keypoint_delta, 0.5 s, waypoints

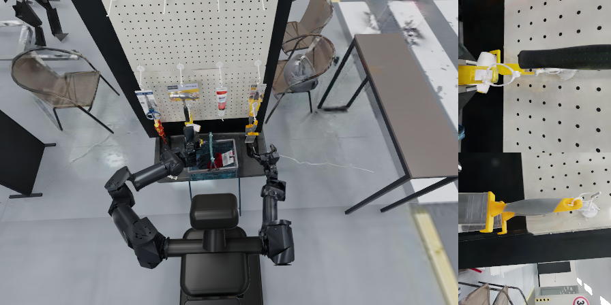R 203 1290 726, -24 1 97, 96 11 24, 107. L -185 1175 723, -7 44 89, 100 0 8, 21. Camera 1505, 1 89 46, 100 -1 0

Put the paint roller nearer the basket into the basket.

L512617509482595414525594417
